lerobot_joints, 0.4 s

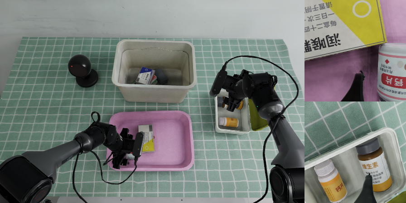R joints 3 96 -78 -4 53 -62, 405 -286 167, 40 -4 -92, 84 -38 38, 57. L joints -34 97 -49 -21 40 82, 218 91 25, -4 -25 -97, -98 18 0, 62. Camera 5 -3 862, 46 0 -89, 0 -100 0
{"right_j1.pos": 3.3, "right_j2.pos": 95.6, "right_j3.pos": -78.0, "right_j4.pos": -4.3, "right_j5.pos": 53.5, "right_j6.pos": -61.7, "right_grip.pos": 57, "left_j1.pos": -33.9, "left_j2.pos": 96.7, "left_j3.pos": -48.6, "left_j4.pos": -20.8, "left_j5.pos": 40.5, "left_j6.pos": 81.7, "left_grip.pos": 62}

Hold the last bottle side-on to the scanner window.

{"right_j1.pos": 3.3, "right_j2.pos": 95.6, "right_j3.pos": -78.0, "right_j4.pos": -4.3, "right_j5.pos": 53.5, "right_j6.pos": -61.7, "right_grip.pos": 57, "left_j1.pos": -33.9, "left_j2.pos": 97.0, "left_j3.pos": -49.0, "left_j4.pos": -20.8, "left_j5.pos": 40.7, "left_j6.pos": 81.6, "left_grip.pos": 30}
